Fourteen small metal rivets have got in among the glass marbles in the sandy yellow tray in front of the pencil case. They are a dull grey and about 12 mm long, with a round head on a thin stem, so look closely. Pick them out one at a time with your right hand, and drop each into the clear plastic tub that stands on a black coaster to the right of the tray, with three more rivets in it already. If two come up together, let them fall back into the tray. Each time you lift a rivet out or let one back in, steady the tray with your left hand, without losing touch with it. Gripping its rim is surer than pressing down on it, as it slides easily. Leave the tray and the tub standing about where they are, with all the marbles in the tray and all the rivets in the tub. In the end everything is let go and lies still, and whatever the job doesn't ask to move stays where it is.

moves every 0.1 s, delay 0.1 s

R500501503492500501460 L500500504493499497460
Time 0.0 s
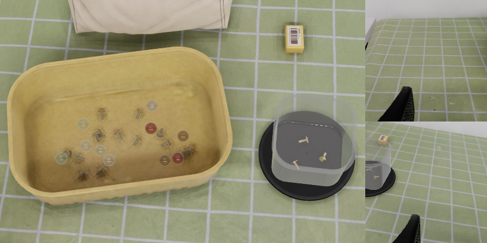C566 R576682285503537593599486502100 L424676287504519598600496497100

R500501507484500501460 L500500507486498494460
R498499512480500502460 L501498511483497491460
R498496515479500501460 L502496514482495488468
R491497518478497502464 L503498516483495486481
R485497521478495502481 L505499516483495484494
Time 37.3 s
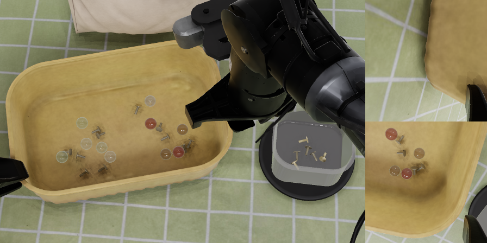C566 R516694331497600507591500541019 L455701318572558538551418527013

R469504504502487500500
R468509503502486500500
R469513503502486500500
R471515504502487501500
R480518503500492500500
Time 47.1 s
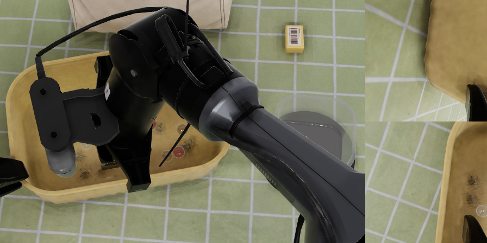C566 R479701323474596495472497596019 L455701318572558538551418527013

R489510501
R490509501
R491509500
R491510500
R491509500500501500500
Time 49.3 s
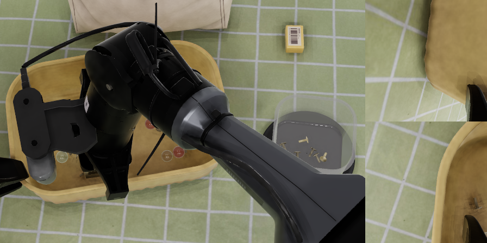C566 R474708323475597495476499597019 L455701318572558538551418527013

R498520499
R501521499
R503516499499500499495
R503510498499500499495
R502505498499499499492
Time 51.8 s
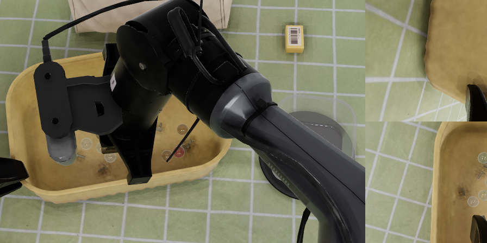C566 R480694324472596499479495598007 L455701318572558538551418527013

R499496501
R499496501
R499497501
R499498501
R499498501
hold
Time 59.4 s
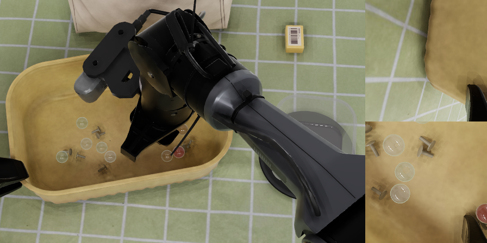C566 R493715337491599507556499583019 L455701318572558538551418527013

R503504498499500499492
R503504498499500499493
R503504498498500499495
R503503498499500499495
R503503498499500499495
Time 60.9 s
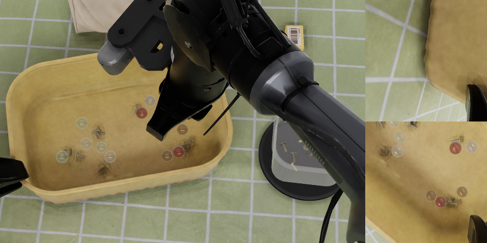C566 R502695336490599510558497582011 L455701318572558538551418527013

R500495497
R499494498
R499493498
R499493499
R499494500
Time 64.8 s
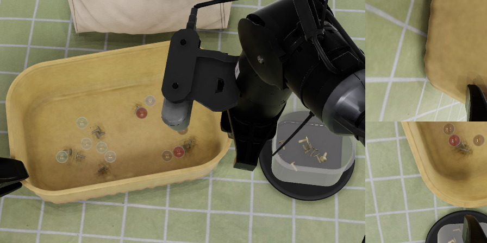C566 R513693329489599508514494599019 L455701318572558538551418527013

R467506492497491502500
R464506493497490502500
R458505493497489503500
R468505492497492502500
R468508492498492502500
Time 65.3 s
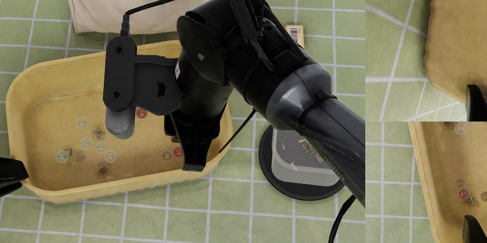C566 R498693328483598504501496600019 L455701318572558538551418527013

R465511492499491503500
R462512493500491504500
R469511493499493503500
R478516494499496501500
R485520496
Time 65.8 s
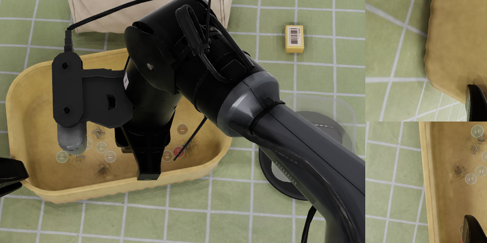C566 R485696325478598502490496599019 L455701318572558538551418527013

R490523498498499499500
R491521500
R491517500
R491514500500500500500
R491513500
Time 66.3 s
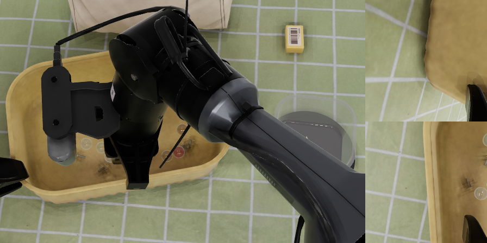C566 R483702325479598499489498599019 L455701318572558538551418527013

R492513499499500499500
R493514499
R494513499
R497510498
R497507499
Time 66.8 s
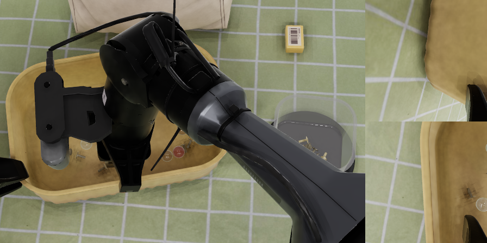C566 R481705325480598499488499599019 L455701318572558538551418527013

R497506499
R497506499
R498506499
R499505499
R499503500
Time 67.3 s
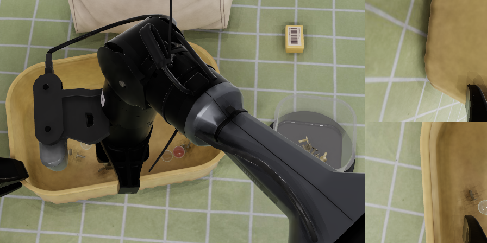C566 R480706325480598498488499599019 L455701318572558538551418527013

hold
hold
hold
hold
hold
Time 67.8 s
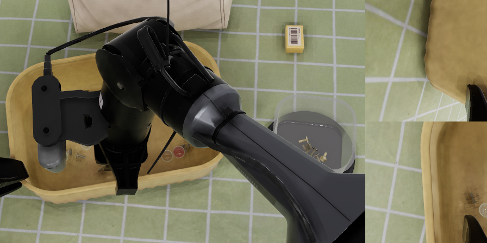C566 R480706325480598498489499599019 L455701318572558538551418527013

R495503499500500500495
R489506498500500500495
R487507498
R488507497
R493510499
R497515500
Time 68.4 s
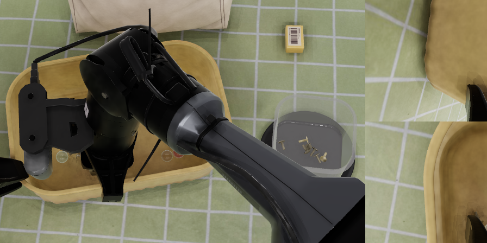C566 R476709324480598498489500599015 L455701318572558538551418527013

R499515502
R500514502
R502510501
R503507500
R508504500
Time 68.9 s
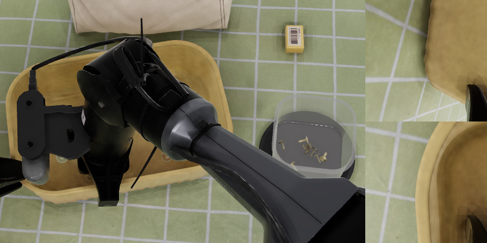C566 R474714324479598499489499599015 L455701318572558538551418527013

R513503502
R512503502
R510504503
R507503502500500500495
R505503500499500499495
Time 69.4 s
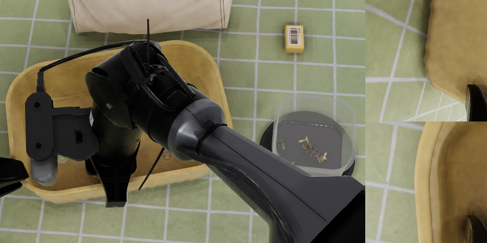C566 R476715324479598499489498599014 L455701318572558538551418527013

R505503501499500499494
R505503501499500499495
R505503501499500499495
R505503501499500499495
R505503500499500499495
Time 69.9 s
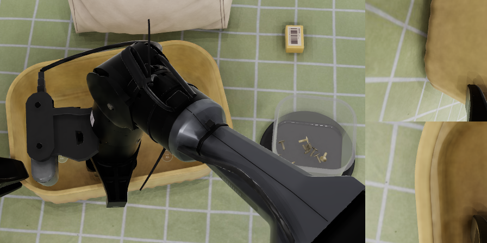C566 R477715325479598500489498599007 L455701318572558538551418527013

R505497500499500499506
R504492499
R505471498500500500500
R505450497501499502500
R517435500503500503500
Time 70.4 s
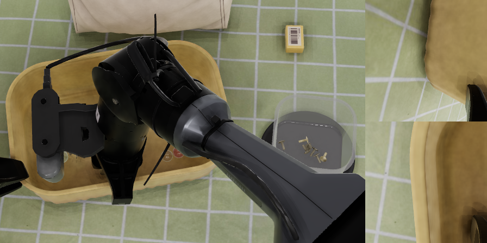C566 R479713325480598498489500599007 L455701318572558538551418527013

R528430503505500505500
R523452503504500504500
R514476500
R503493496
R499497494
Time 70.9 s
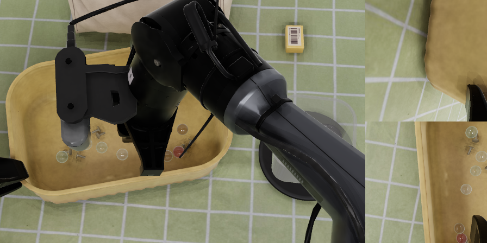C566 R486694326476597503490495599007 L455701318572558538551418527013

R498495495
R497494496
R497495496
R498496497
R498497498
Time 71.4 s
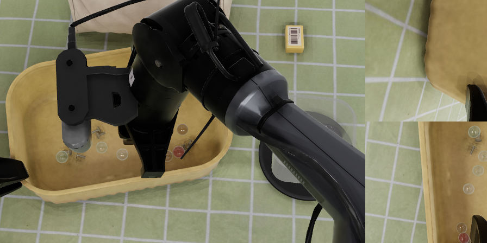C566 R486694326476597503490495599007 L455701318572558538551418527013

R499498499
hold
hold
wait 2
R515500502501500498500
R530501504501500496500
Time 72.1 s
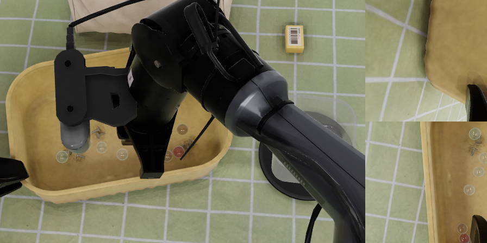C566 R486693325476597503490495599007 L455701318572558538551418527013

R537502505502501495500
R544503509502501494500
R546504510503502494500
R547504511504501494500
R534503510504501496500
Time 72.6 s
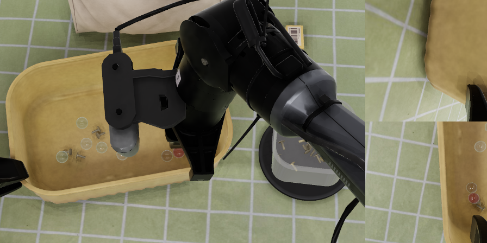C566 R501693325482598502490496599007 L455701318572558538551418527013

R534503510504501496500
R538503509503501495500
R546503510503501494500
R536503509503501495500
R536504509503501495500
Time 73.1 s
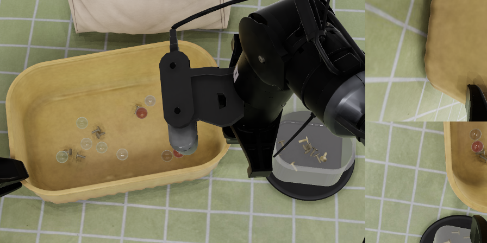C566 R514693326487599504490495599007 L455701318572558538551418527013

R538505509504501495500
R545505509504501494500
R535504508503500495500
R529515508503500496500
R527527507503500496500
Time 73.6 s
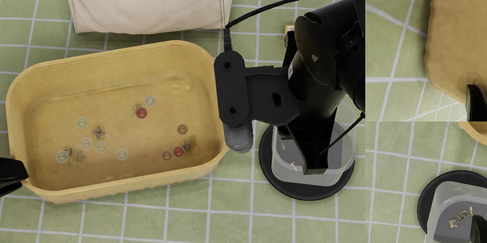C566 R529694328493600507491493599007 L455700318572558538551418527013

R520532506502501496500
R513530506502500497500
R507523505501500498514
R505518504501500499505
R505509503
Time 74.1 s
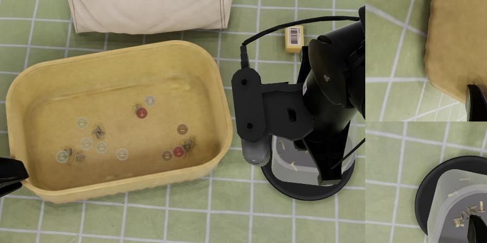C566 R534702328496600508491491599013 L455700318572558538551418527013

R505502503
R497486503
R488471504500501500500
R474473505500501503495
R464483505499501505495
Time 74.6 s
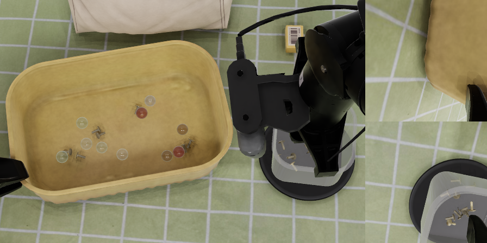C566 R532698330495599509490490599010 L455700318572558538551418527013

R458494505499501506495
R471502503498502504495
R471504502498502504500
R467504503498502505500
R460503506498502507500
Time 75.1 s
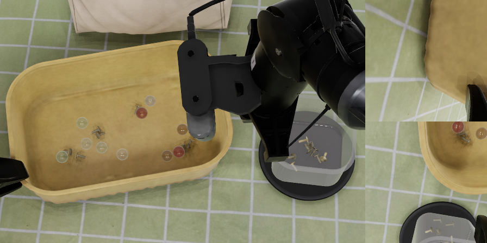C566 R517694332488599510491489599000 L455700318572558538551418527013

R470503504498502505500
R469503504498502505506
R465503504498502505500
R459503506498502506500
R470504503498502505500
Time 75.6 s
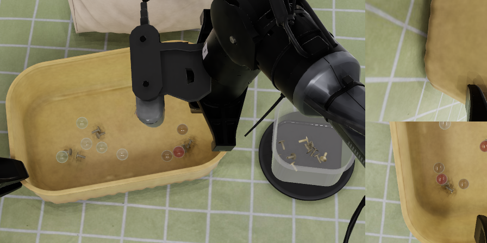C566 R503694335479597509492489599000 L455700318572558538551418527013

R470504503498502505500
R466503504498502505500
R459502506498502507500
R471503503498502505500
R470506503499502505500
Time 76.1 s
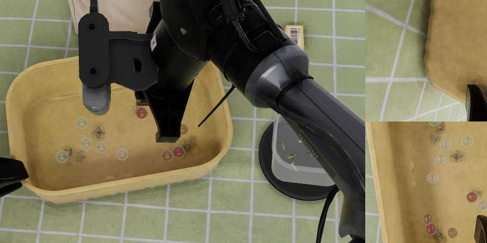C566 R488694337472596508494490599000 L455700318572558538551418527013

R467509504499502505500
R465511506500502505500
R473510504499502504500
R482515502
R488518502
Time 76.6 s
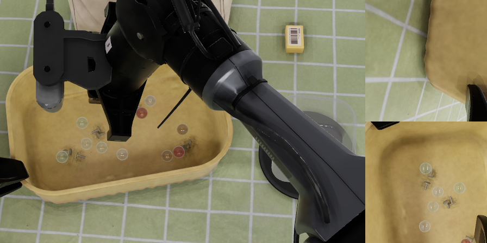C566 R475696338465593509495489599000 L455700318572558538551418527013

R492519503499501499500
R493517504
R494514504
R496512504
R495512505
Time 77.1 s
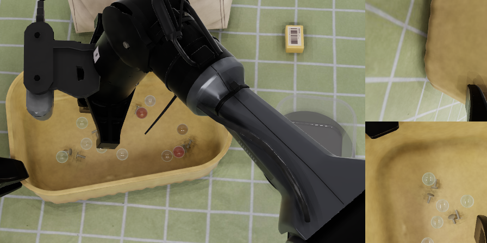C566 R473702338466594507494491599000 L455700318572558538551418527013

R495511505500502500500
R495511506
R496509505
R498507503
R499505503
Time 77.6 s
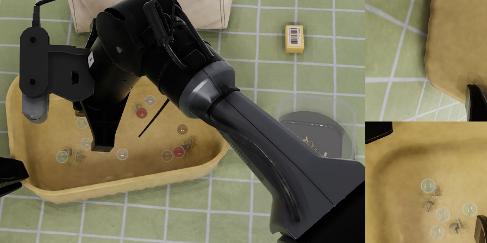C566 R471705338466594506495491599000 L455700318572558538551418527013

R499504503
R499504503
R500504504
R500503503
R500501503
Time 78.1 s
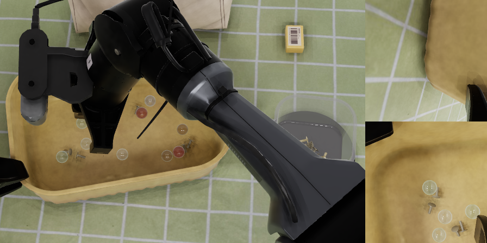C566 R471706338466594506495492600000 L455700318572558538551418527013

R500500503
R500501502
hold
hold
hold
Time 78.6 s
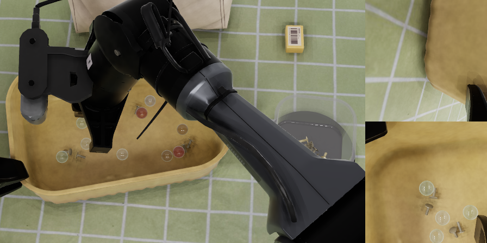C566 R471706339466594507496491600000 L455700318572558538551418527013

hold
R496502495499500501500
R492506490498500501500
R492508488497500502500
R492510486496500502500
R494514488496500501500
R496515492
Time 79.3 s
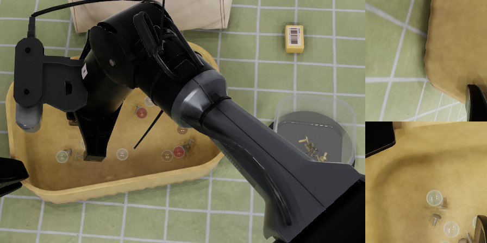C566 R469709337465594506496492600000 L455700318572558538551418527013

R498517496
R499519497
R500515496
R502510496
R506506498
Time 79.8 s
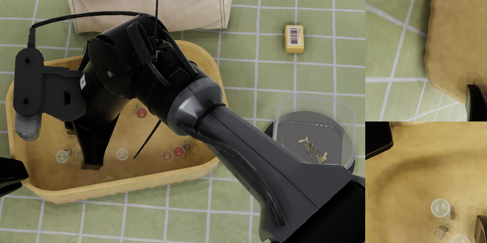C566 R468714336465593506497493600000 L455700318572558538551418527013

R509504501
R513501504
R517501506
R518501507
R518501506
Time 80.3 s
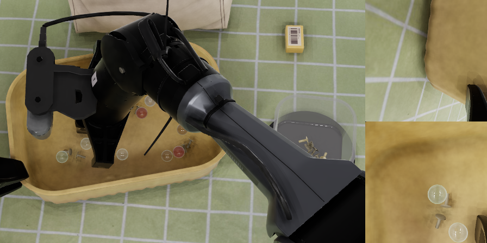C566 R471715338465593505497493600000 L455700318572558538551418527013

R513500503
R508500500
R504487498499501499500
R504475497499502498500
R509472496499507494520
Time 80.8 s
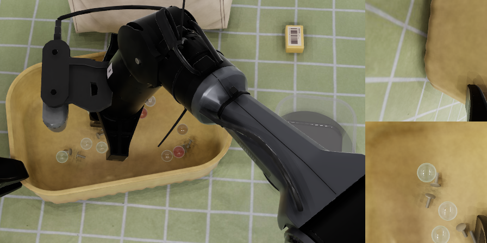C566 R474714339465593505498493600000 L455700318572558538551418527013

R514473496499512491520
R516483495499512491511
R514492494499509493500
R512497495498507494500
R513500494498506494500
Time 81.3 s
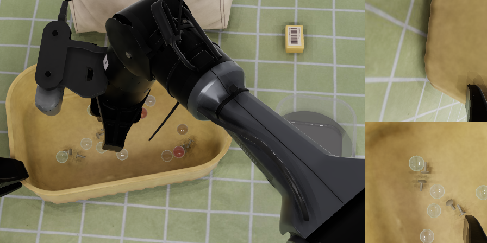C566 R478706339474596510510493599019 L455700318572558538551418527013

R514501494498506494500
R511500494498505495500
R508500494498503497500
R505499494498501498500
R504499494
